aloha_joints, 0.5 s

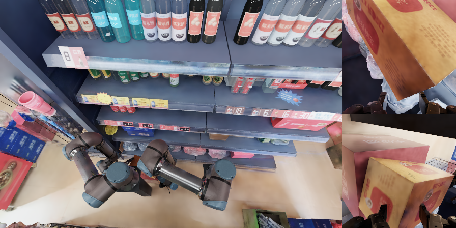R joints 154 2 100 -63 101 -109, 147 168 -822, 53 59 -61, -1 72 69, 54. L joints 134 13 85 -16 150 197, 270 421 -811, 66 -58 -48, -5 61 -79, 53. Camera -196 -11 729, 55 1 -83, -2 -100 -2
[2.338, 0.224, 1.488, -0.278, 2.622, 3.432, 0.61, 2.682, 0.032, 1.750, -1.105, 1.771, -1.902, 0.62]

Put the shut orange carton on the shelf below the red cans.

[2.324, 0.266, 1.461, -0.311, 2.621, 3.420, 0.61, 2.670, 0.052, 1.686, -1.060, 1.761, -1.911, 0.61]
